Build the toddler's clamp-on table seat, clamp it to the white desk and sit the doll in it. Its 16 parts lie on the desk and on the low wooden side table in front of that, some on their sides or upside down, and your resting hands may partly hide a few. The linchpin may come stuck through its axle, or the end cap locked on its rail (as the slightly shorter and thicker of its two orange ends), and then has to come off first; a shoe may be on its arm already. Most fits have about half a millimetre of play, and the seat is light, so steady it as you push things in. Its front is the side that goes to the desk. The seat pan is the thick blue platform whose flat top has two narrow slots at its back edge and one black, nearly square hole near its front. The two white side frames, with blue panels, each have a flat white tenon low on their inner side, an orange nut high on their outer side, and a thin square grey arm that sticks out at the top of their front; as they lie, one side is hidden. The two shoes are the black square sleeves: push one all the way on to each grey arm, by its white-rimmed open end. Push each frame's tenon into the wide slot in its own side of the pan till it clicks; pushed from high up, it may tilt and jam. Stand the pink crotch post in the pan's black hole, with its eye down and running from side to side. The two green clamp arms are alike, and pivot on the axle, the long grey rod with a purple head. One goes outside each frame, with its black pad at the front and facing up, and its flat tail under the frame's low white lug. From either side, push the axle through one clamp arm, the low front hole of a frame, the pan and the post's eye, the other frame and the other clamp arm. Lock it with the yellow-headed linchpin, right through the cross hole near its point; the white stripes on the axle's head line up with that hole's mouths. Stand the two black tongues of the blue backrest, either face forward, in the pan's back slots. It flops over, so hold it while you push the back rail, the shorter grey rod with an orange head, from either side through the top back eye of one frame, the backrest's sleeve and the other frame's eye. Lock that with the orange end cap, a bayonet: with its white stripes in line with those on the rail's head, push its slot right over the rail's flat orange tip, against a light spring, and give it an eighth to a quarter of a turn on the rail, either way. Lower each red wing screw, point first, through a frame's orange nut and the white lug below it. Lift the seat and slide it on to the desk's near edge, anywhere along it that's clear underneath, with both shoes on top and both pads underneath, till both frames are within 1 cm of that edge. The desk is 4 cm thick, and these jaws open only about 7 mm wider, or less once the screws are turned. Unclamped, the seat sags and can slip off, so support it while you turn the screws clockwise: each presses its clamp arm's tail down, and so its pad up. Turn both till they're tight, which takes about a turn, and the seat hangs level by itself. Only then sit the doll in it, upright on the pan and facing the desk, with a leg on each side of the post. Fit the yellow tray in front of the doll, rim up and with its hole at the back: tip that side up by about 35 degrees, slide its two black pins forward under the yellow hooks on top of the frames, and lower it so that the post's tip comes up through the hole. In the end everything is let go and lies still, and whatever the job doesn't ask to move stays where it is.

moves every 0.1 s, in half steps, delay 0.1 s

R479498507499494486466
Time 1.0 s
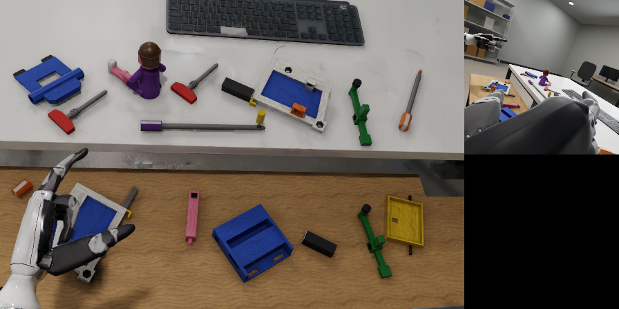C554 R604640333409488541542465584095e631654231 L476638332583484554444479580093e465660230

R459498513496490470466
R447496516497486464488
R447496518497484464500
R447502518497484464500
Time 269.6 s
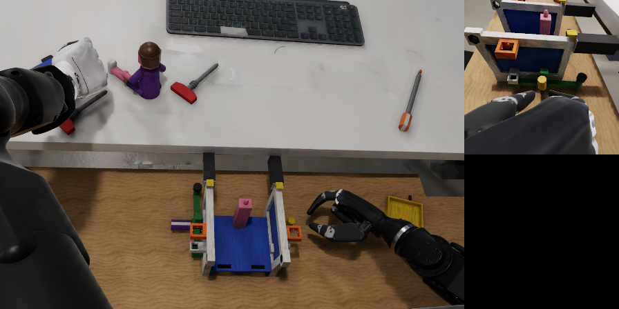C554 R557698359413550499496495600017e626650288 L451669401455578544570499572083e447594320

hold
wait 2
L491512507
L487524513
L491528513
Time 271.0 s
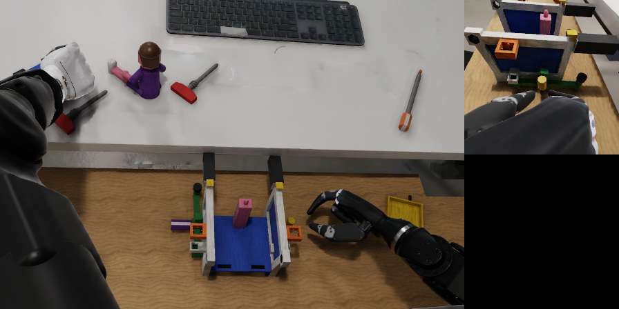C554 R557698359413550499496495600017e626650288 L445676405453577543569501572083e452605321

L512506499500500498482
L510504499500500498460
L508502501500500500460
L504500502502500500460
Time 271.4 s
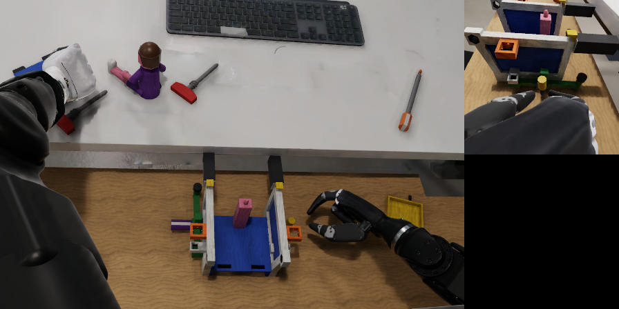C554 R557698359413550499496495600017e626650288 L445676405454577544569501572064e452605321

L504498502502500500460
L504498502500500498460
L502498500
hold
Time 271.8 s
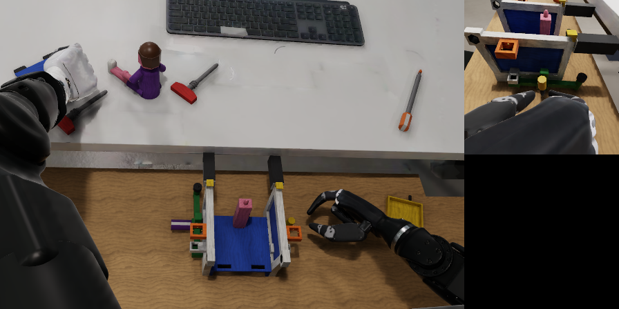C554 R557698359413550499496495600017e626650288 L446676405454577544569500573064e452605321

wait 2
L498484500
L498466498
L496452502500500502490
L489442507
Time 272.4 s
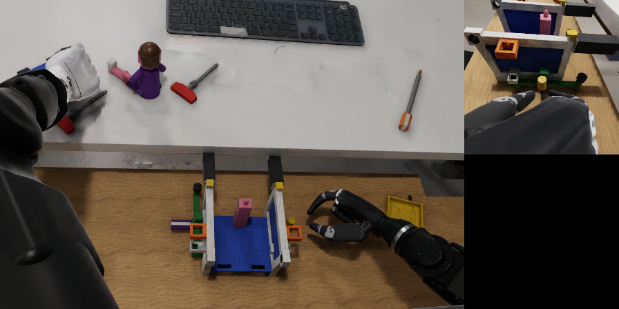C554 R557698359413550499496495600017e626650288 L447675404456579542570501572064e451602321

L491458507
L492478505
L494492504
L494498502
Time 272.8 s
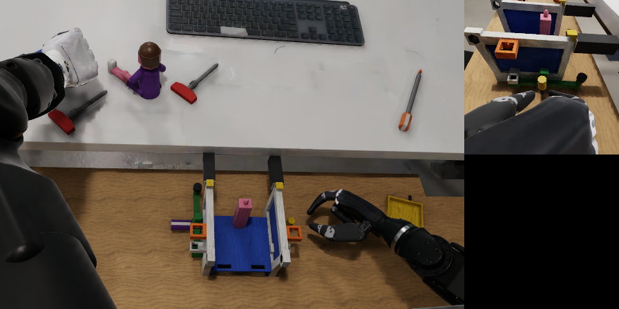C554 R557698359413550499496495600017e626650288 L447668405455578543569500572064e449596321

L494498502
L494498502
L494498502
L496498502
hold
L516498477
L536496452502502500490
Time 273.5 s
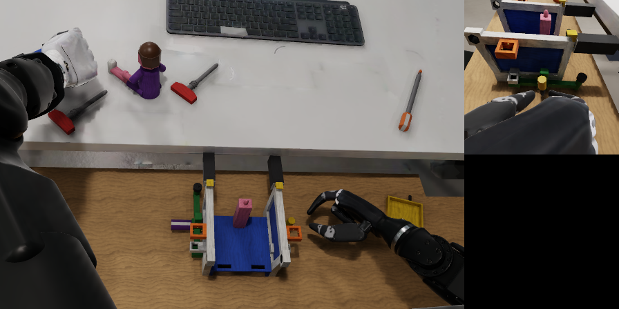C554 R557698359413550499496495600017e626650288 L447668404454577544569500572064e448596321

L546496445
L548490449
L552488450498504498490
L554490452e464502471
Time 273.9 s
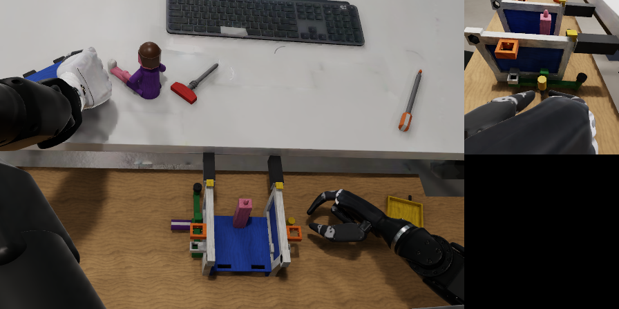C554 R557698359413550499496495600017e626650288 L455668394454577544570500572064e443591318

L555490456e453528458
L554494452500500494490
L554502448496502494490
L559500456496502494490
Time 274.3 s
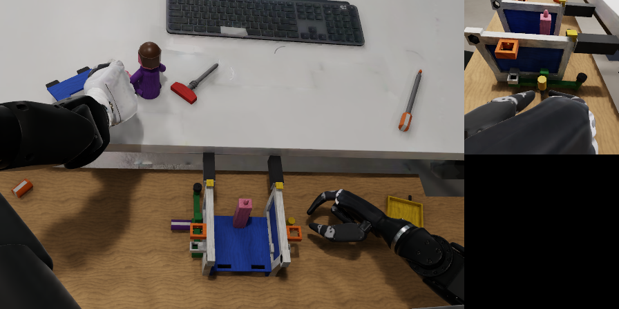C554 R557698359413550499496495600017e626650288 L466665386454576546572501570064e437593313

L565494465
L569492467500504496490
L572494473498506496490
L578494478498506496490
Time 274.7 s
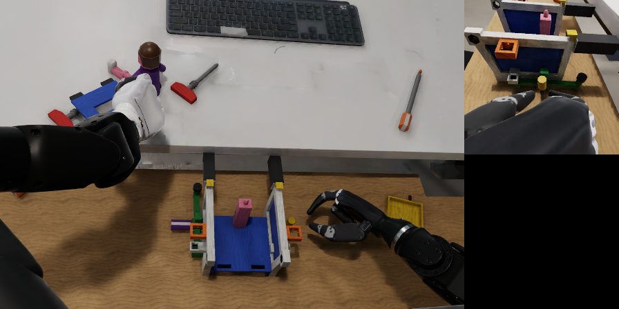C554 R557698359413550499496495600017e626650288 L477663379455577546572501569064e436599311

L577490486500506498490e523536512
L581490494500506496490
L582494498498506496490
L580492504498508498490
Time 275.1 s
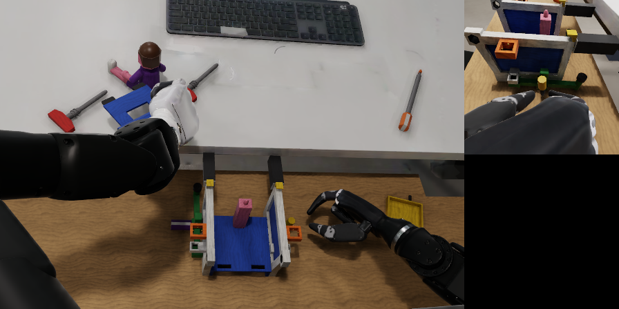C554 R557698359413550499496495600017e626650288 L490662377456577547574501568064e441604313

L581488516500508498490e545540519
L578488526502506498490e549550518
L575500519
L573508521496506498490
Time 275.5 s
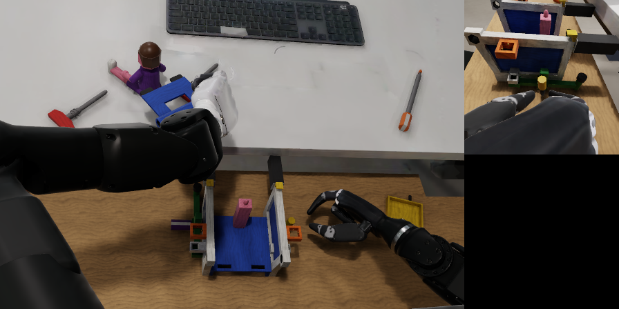C554 R557698359413550499496495600017e626650288 L504659381459577549576499565064e450610318

L574502533498508500490
L569498537500506498490e561536514
L571502541500508498490e563542511
L567516539498506496490
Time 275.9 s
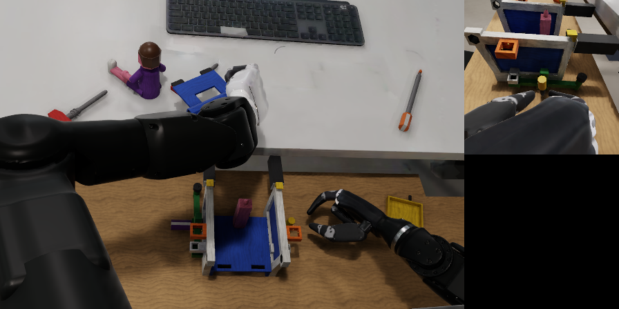C554 R557698359413550499496495600017e626650288 L516659388460577550578500563064e461614322

L563520539498506498490
L563518543500506498490
L561520545500506498490
L555520540500506498490
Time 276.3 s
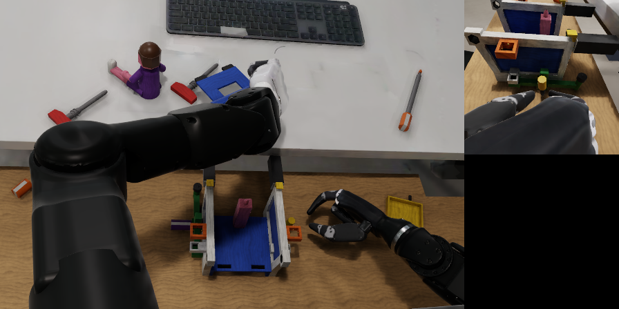C554 R557698359413550499496495600017e626650288 L525664396461577550579500561064e473618325

L540512523
L533514518
L529516520498506500490
L527516518
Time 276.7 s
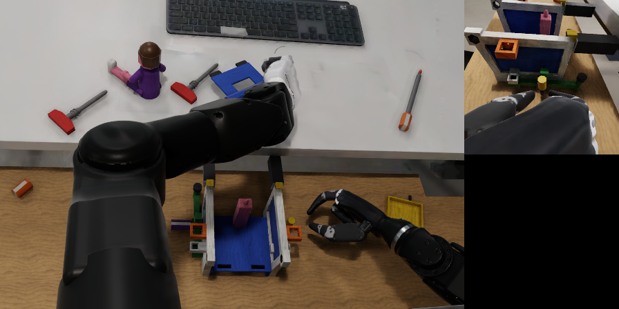C554 R557698359413550499496495600017e626650288 L531667402462577551580499560064e482618326

L527510514
L523510510
L522508508
L520508507
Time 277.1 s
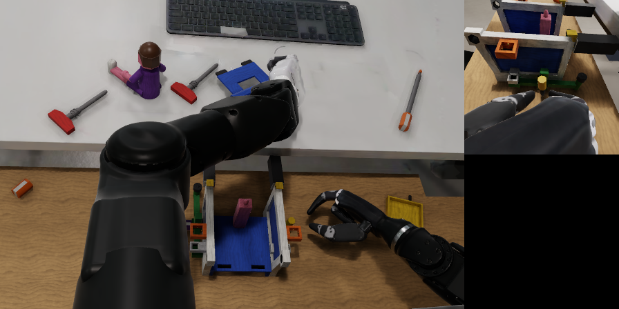C554 R557698359413550499496495600017e626650288 L534670405462577551580500560064e489619327

L520508507
L520508505500506498490
L518506503
L514504501
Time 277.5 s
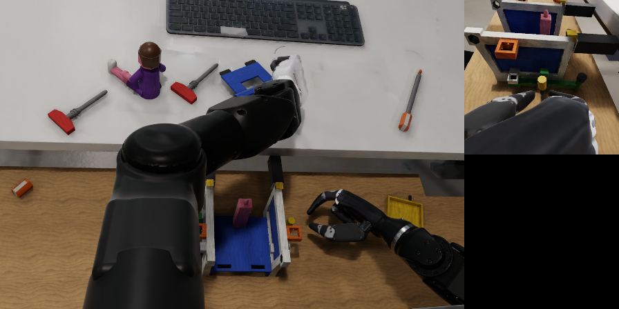C554 R557698359413550499496495600017e626650288 L536671407463577551581499559064e492619327

L512500499
L510498499
L508498499
L508500499
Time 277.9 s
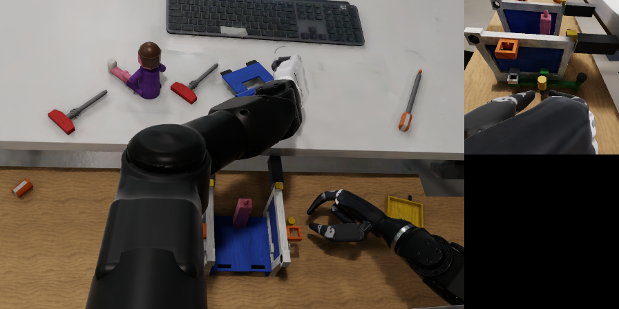C554 R557698359413550499496495600017e626650288 L536671407463577552581499559064e493619327

L508500499
L506500498
L504500498
hold
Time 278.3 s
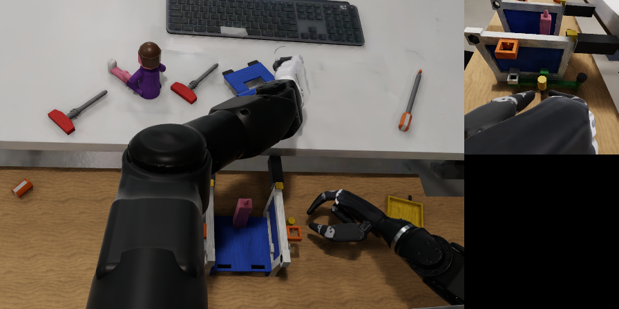C554 R557698359413550499496495600017e626650288 L537671407464577552582499558064e494619327

hold
L502508498498496500490
L502514496498492500490
L504516494498492500490
L502516494500490500490
L496518496500492500490
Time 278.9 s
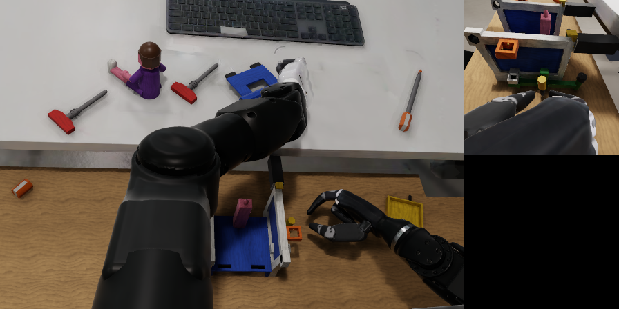C554 R557698359413550499496495600018e626650288 L538673407463578551580499560064e496619326

L498520498
L496514500
L498508500
hold
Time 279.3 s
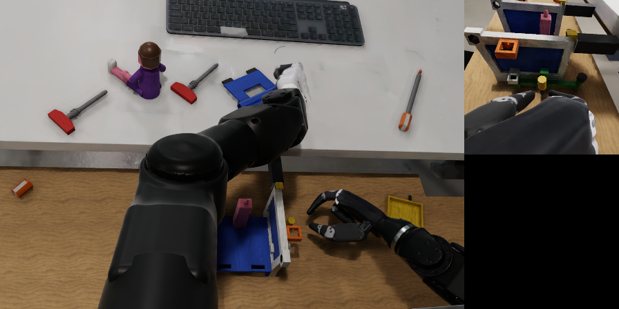C554 R557698359413550499496495600018e626650288 L538676407461578549578500562064e498621326

hold
hold
hold
L500500500500500500514
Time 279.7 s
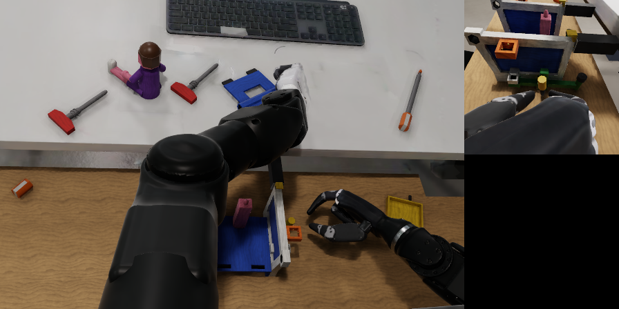C554 R557698359413550499496495600018e626650288 L538676407461578549578500562064e498621326

L500500500500500500511
L500500500500500500507
hold
hold
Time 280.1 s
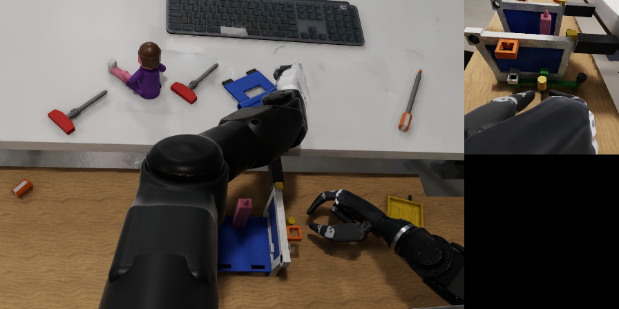C554 R557698359413550499496495600018e626650288 L538676407461578549578500562065e498621326

hold
L498498500500500500520
L496498502500500500520
L500488496500500500510
L505478490
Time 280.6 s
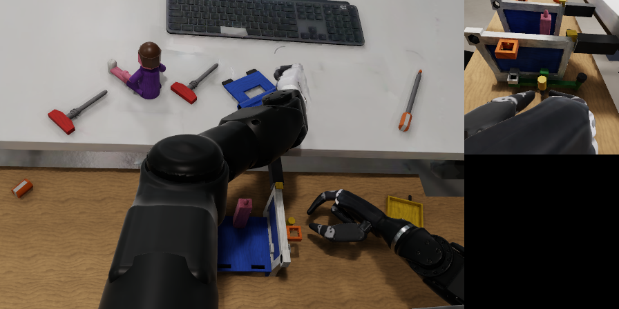C554 R557698359413550499496495600018e626650288 L538676406462578549579500562082e498621326

L512462479
L516450471
L511464485
L502484498
